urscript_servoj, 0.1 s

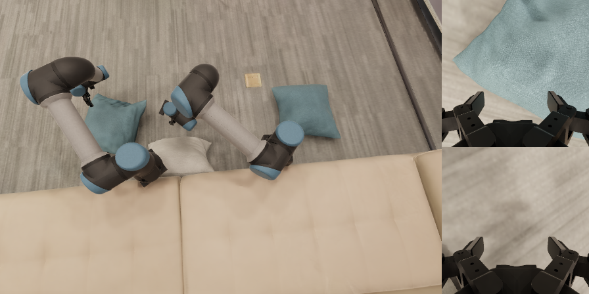R joints -215 -19 95 -179 -103 -13, 400 193 138, 31 0 -95, 79 -55 26, 85. L joints -98 -21 76 -139 -83 95, 575 745 173, -14 7 -99, -94 -32 11, 85. Camera -294 10 1534, 30 -5 -95, -15 -99 0
servoj([-3.7503, -0.3241, 1.6565, -3.1309, -1.7935, -0.2188]) # right
rq_move(0) # right
servoj([-1.7074, -0.3732, 1.3340, -2.4282, -1.4559, 1.6495]) # left
rq_move(1) # left

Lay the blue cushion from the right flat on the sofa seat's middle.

servoj([-3.7309, -0.3127, 1.6218, -3.1281, -1.7559, -0.2339]) # right
servoj([-1.6701, -0.3526, 1.2995, -2.4020, -1.4931, 1.7407]) # left
rq_move(0) # left
